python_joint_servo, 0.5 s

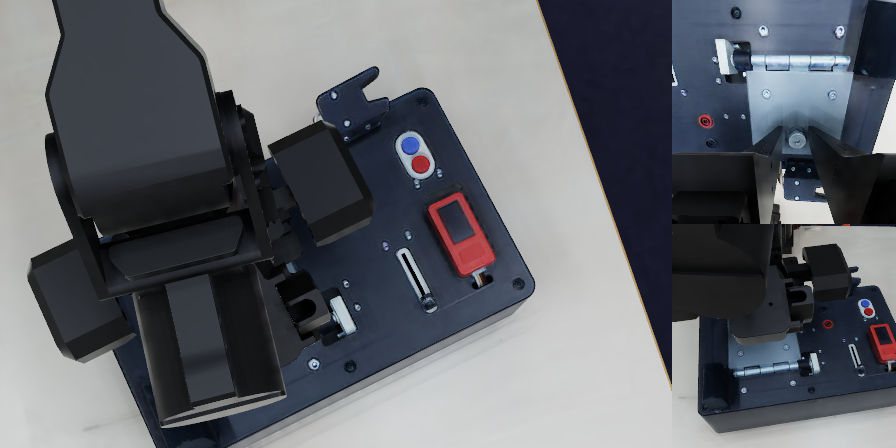R joints -2 89 65 -65 -1 -12, 266 -8 97, 0 1 -100, 18 -98 -1, 23. Camera 405 27 764, -21 6 -98, 28 96 0
arm.servo_j([-0.036, 1.560, 1.134, -1.138, -0.010, -0.214])
arm.gripper.move(0.023)

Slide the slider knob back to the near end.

arm.servo_j([-0.038, 1.546, 1.212, -1.228, -0.012, -0.216])
arm.gripper.move(0.024)
